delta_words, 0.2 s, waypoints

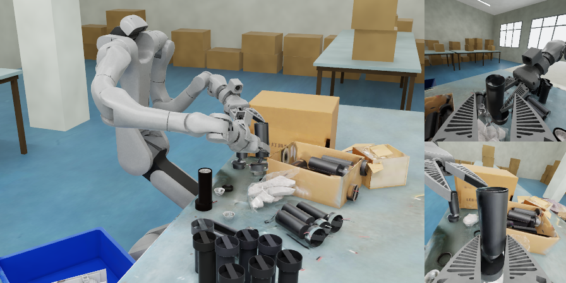R 177 632 1638, 47 50 72, 87 -15 -46, 49. L 153 557 1727, 40 23 -89, -90 -5 -43, 76. Camera 850, 0 34 94, 100 0 0

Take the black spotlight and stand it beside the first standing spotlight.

R right 2 up 4 away 3 tipaway 1 close 12 L open 1
